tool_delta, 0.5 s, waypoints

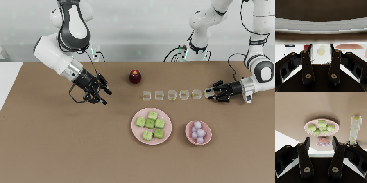R -118 704 481, 69 70 -21, 29 1 96, 54. L 424 865 624, -92 40 -2, 2 0 -100, 44. Camera 880, 2 81 59, 100 -2 0

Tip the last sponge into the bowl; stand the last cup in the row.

R502501498499500501499 L500500500500499499482
